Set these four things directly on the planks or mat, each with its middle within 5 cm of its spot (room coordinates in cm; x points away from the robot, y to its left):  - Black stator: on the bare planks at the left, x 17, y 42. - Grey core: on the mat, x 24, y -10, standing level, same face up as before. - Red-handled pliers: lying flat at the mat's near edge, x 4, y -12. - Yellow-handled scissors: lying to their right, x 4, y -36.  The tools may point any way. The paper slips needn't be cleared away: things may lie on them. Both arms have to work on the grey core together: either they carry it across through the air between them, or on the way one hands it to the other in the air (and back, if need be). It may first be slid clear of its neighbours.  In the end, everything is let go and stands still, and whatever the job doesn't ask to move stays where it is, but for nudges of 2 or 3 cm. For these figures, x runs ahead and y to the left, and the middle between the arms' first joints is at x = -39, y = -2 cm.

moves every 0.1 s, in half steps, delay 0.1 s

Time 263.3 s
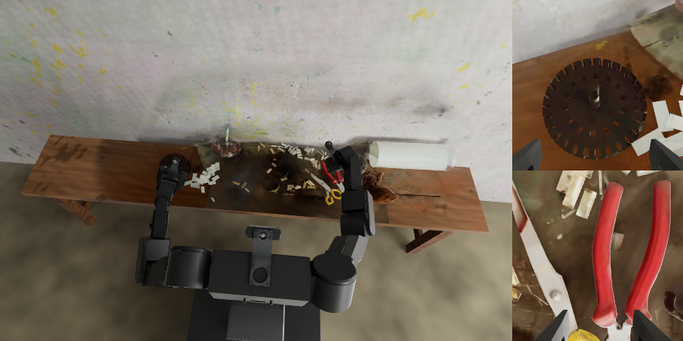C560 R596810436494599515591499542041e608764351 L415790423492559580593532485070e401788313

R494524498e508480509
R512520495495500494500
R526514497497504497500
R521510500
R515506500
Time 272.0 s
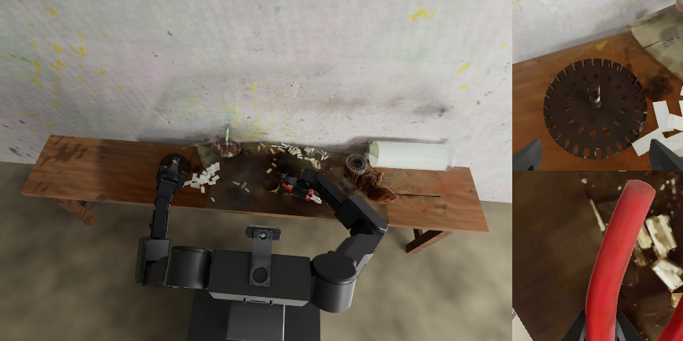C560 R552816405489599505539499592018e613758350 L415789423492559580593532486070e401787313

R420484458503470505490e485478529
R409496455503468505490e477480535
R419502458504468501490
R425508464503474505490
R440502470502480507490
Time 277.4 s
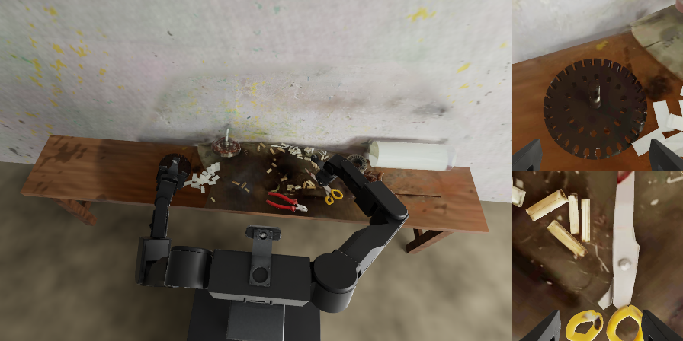C560 R587811421496600505577500564053e621736353 L415789423492559580593532486070e401787313

R522506510498510499500
R509510507
R497514503
R491518502
R488520499
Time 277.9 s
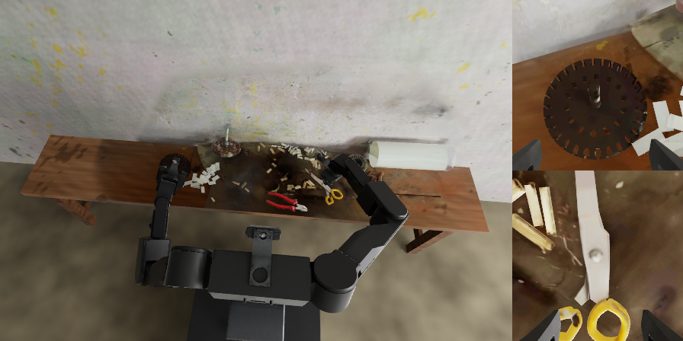C560 R592813422497600505580499560053e621736353 L415789423492559580593532486070e401787313

R484522499
R482522497e488502513
R481520494e488502511
R483510495
R482498505
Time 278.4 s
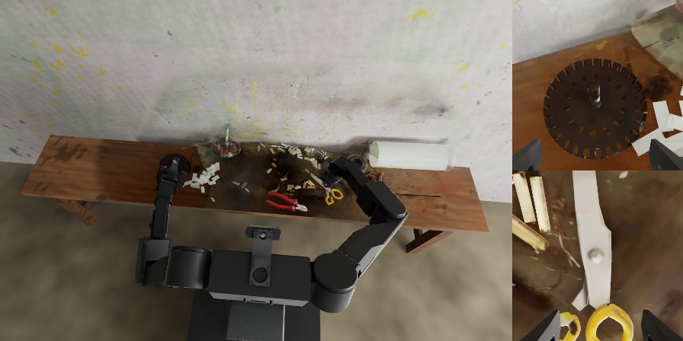C560 R592817421498600504580499560053e620736354 L415789423492559580593532486070e401787313

R481498507
R482498505
R480498505
R480498505
R480498505
R480498505
R480498505
R480498505
R482498505
R489498503
R493498502
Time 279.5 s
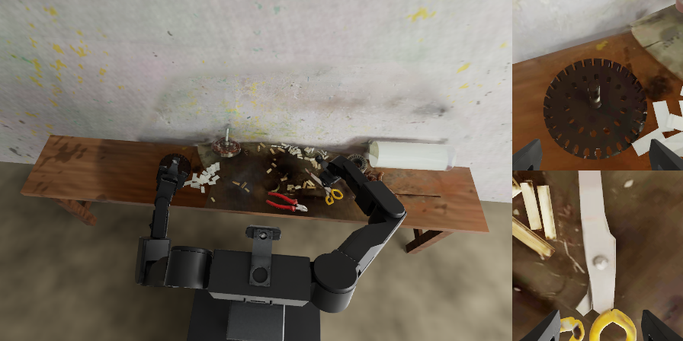C560 R590817422498600504579500561053e620736354 L415789423492559580593532486070e401787313

hold
hold
R496498501
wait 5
R498504501
R498510501500502500500
R500514500
R504520499498504499500
R509524496
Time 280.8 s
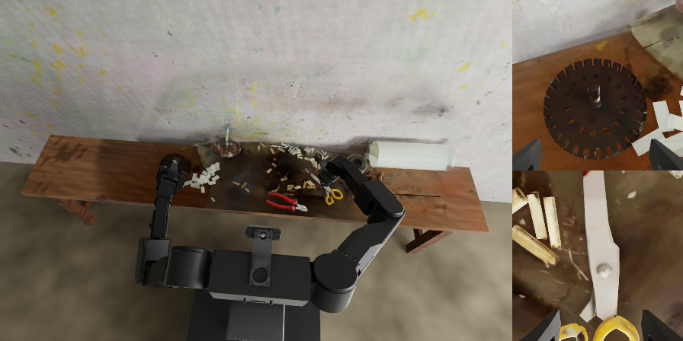C560 R589817423497600505580500560053e619737355 L415789423492559580593532486070e401787313

R507524496
R507528491498504499500
R507532491
R507530490
R507530490
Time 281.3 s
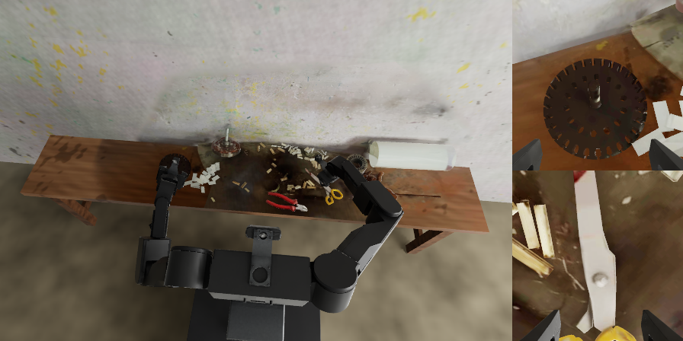C560 R589820424496600506581500558053e618738356 L415789423492559580593532486070e401787313

R507530491
R507530490
R507530490
R507532490
R507532490
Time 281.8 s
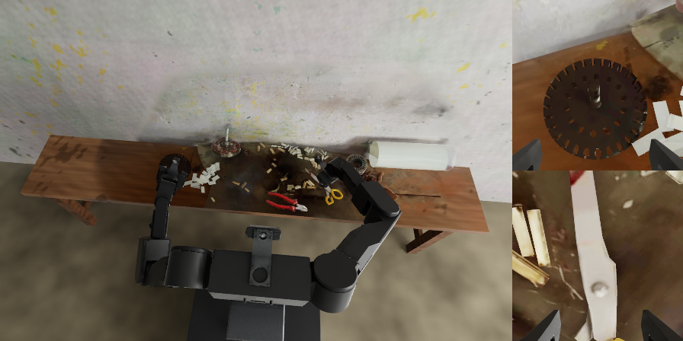C560 R589822424495600506582500558053e617740356 L415789423492559580593532486070e401787313

R508532488
R508532488
R510532488
R508532488
R508532488
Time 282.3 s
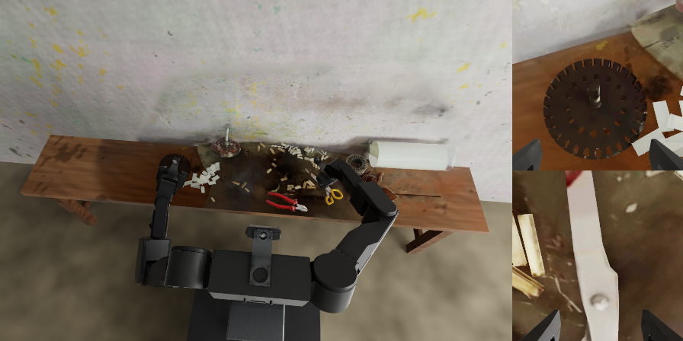C560 R589826425495600506582501558053e615741357 L415789423492559580593532486070e401787313

R508532488
R509532484495500496500
R506532481
R507528481
R506530479
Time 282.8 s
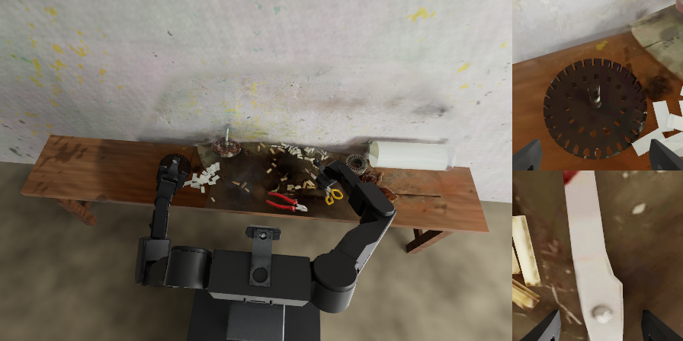C560 R589828424495600506582501558053e614742357 L415789423492559580593532486070e401787313

R500500500500500500500
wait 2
R501506496
R502508494
R500508494
R500508494498500499460
R500506494500500500460
R499506496500500500460
R500506494498498499476
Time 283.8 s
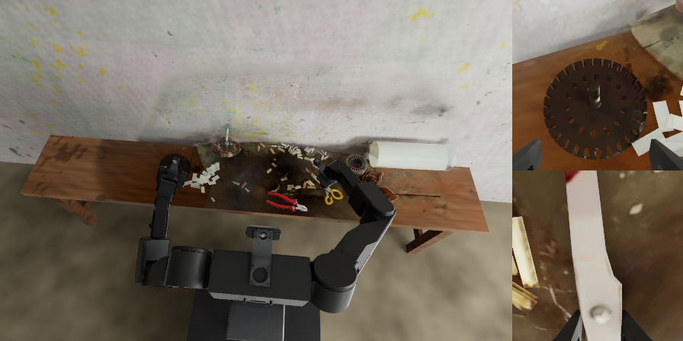C560 R589828425495600506582500557024e614742357 L415789423492559580593532486070e401787313

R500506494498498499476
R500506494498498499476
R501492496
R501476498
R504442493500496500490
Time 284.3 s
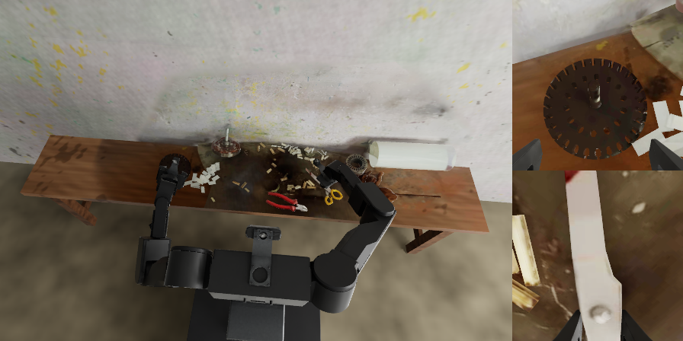C560 R589828424496600504582501558024e616741356 L415789423492559580593532486070e401787313

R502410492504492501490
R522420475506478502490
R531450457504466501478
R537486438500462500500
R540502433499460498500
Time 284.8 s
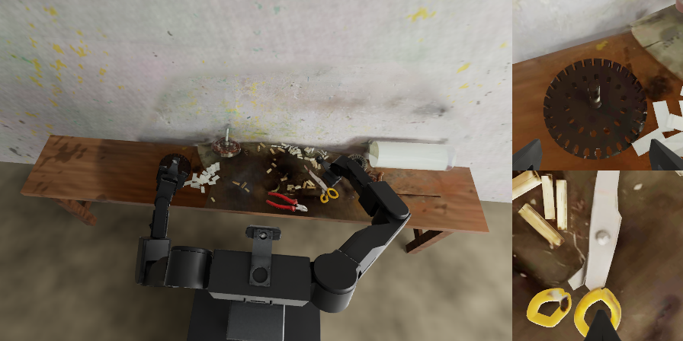C560 R592814418493600505568501573000e623734352 L415789423492559580593532486070e401787313

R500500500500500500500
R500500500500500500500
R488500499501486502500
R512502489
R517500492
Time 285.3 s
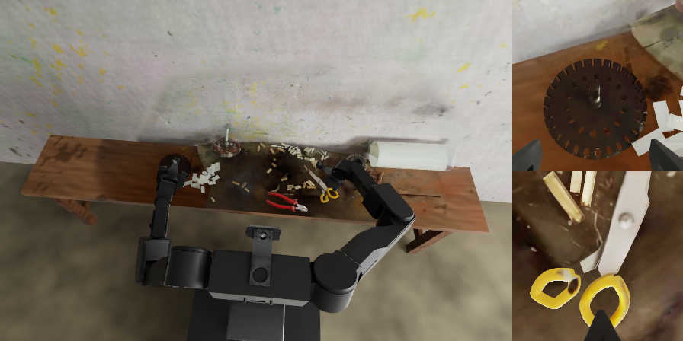C560 R592814416492600505562501578000e625733350 L415789423492559580593532486070e401787313

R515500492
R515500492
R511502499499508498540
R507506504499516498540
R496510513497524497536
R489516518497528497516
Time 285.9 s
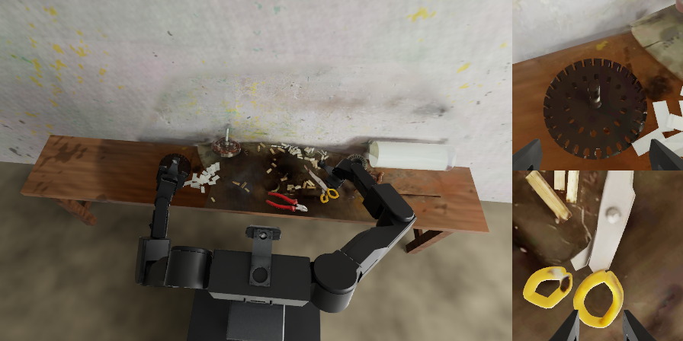C560 R594814417495600505571500571040e624734350 L415789423492559580593532486070e401787313

R481514515498518499500
R490518507496516499500
R501520504496520499500
R498518506496518499500
R495518503496514499500
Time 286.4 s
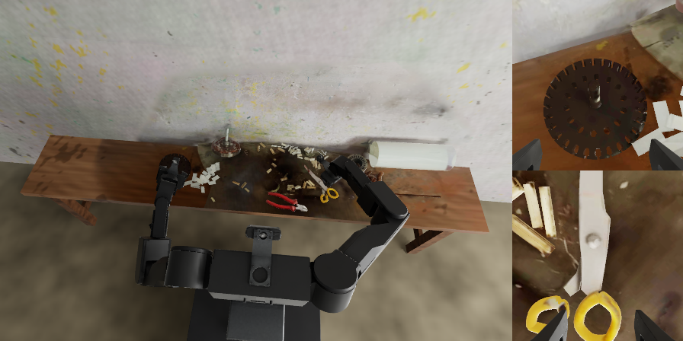C560 R591815422497600506581499558043e621736353 L415789423492559580593532486070e401787313

R498516501496510499500
R498516499496512499500
R499516504496516499500
R498516501496510501500
R499516496
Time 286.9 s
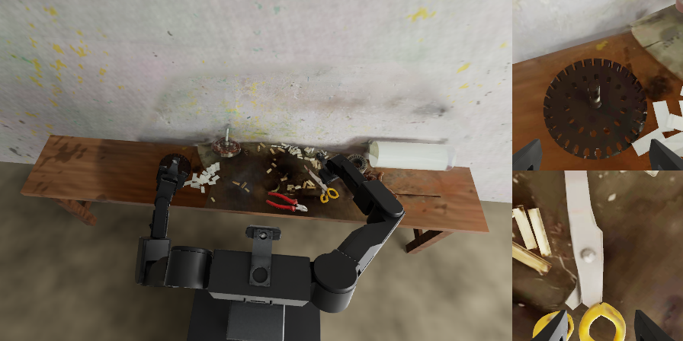C560 R589816425498600506586499551043e619737355 L415789423492559580593532486070e401787313

R507514491
R509514490
R509512492
R509512492
R506510493
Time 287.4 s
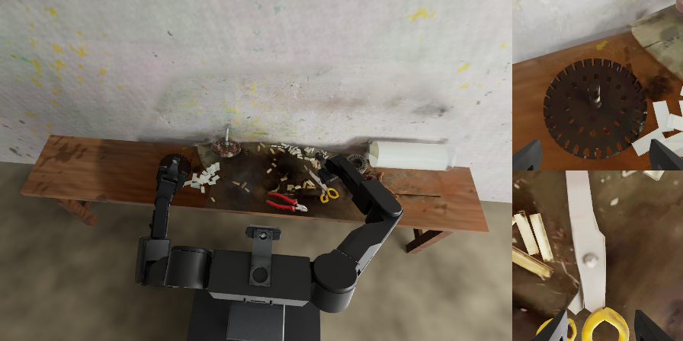C560 R589817425498600505587499550043e618737356 L415789423492559580593532486070e401787313

R506506495
R504506495
R504506495
R503504497
R503502497
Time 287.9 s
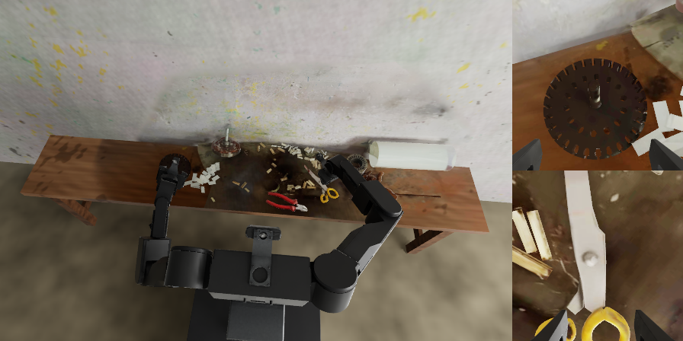C560 R589818424498600504587500550043e618738355 L415789423492559580593532486070e401787313

R502502499
R503502497
R502502499
R503502497
R503502497
R502502499
R502502499
R503502497
R502502499
hold
hold
R502502499
R503502497
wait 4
R496504501500502500510
R491510502502502501510
R492510500502502501507
R489512501
R485512502500500500500
R484512504
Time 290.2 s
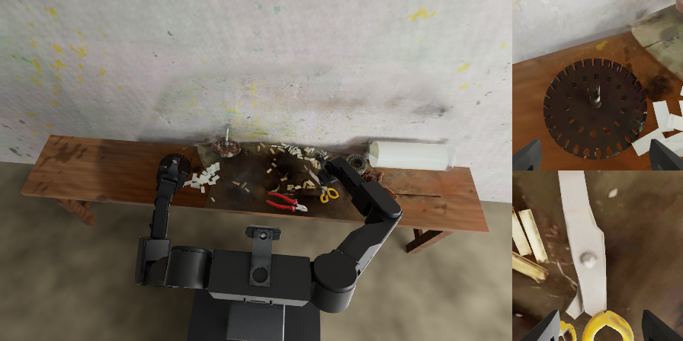C560 R589820424498600504588500547053e618739355 L415789423492559580593532486070e401787313

R489516503
R495516503
R497516503
R497516503
R497516503
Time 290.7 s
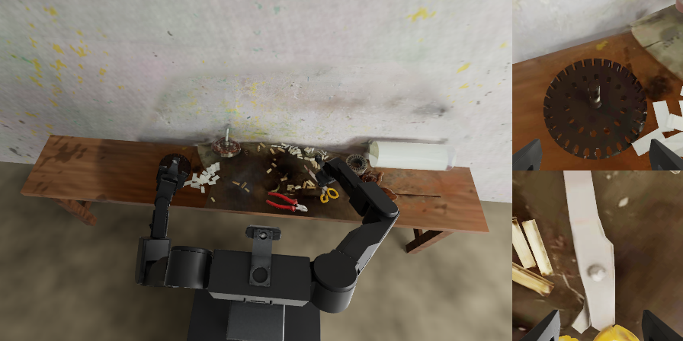C560 R587823424497600505588500547053e616741356 L415789423492559580593532486070e401787313

R497516503
R498518501
R498518501
R498518501
R499518502
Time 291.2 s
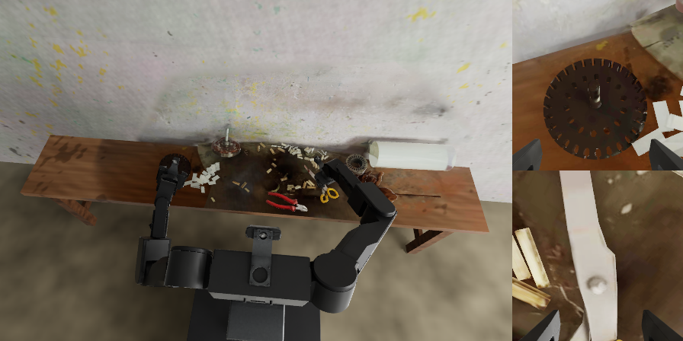C560 R587826424497600505588501547053e615742357 L415789423492559580593532486070e401787313

R499520502
R498518499
R499518496
R497518495
R497518495
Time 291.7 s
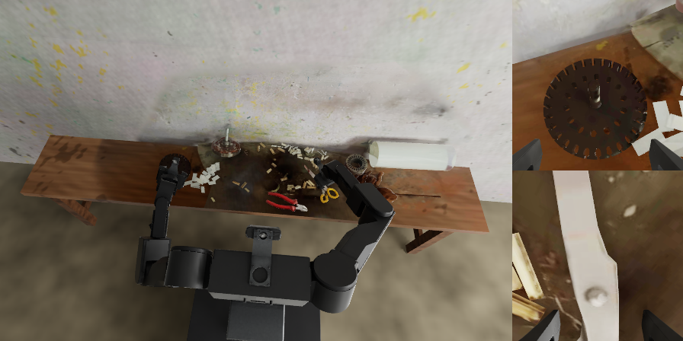C560 R587828424497600505588501547053e614744357 L415789423492559580593532486070e401787313

R500500500500500500500
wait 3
R501506496
R500510492
R498510491500500500460
R496510491500498500460
R499510489498498499460
R501506490499498498476
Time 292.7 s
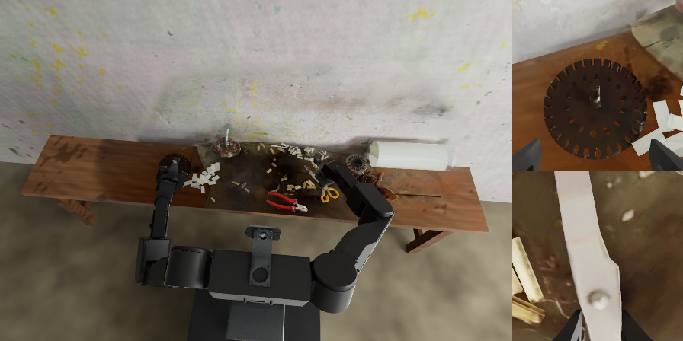C560 R587828425496600506589501546025e614744357 L415789423492559580593532486070e401787313

R499506489498498499476
R499506489498498499476
R500494494
R501482496
R501456498
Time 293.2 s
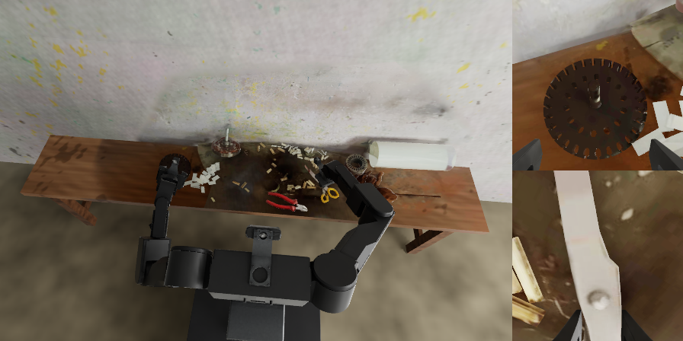C560 R587828424497600505589500546025e615743357 L415789423492559580593532486070e401787313

R499434502
R506418495504484501490
R510410486506474502490
R520438473506468502490
R525466465506464502490
